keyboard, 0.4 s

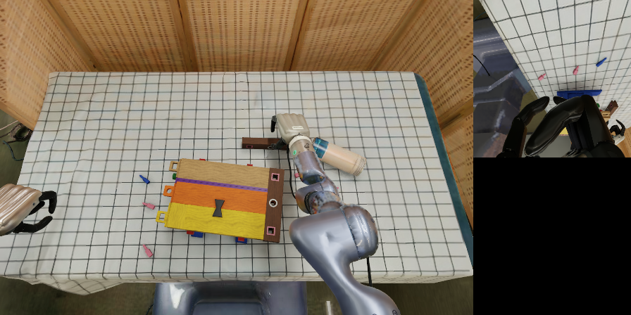R 106 765 374, -63 77 2, 1 -2 100, 41, tips -24 96 114, -40 130 136, -40 85 90, -52 87 72, -66 87 59. L -436 647 119, 49 87 -8, 18 -1 98, 6, tips 13 99 102, 38 109 132, 33 85 81, 45 87 64, 61 89 53. Camera 850, -1 93 38, 100 1 0

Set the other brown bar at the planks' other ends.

R> f12 w4 e1 x2 L> x2
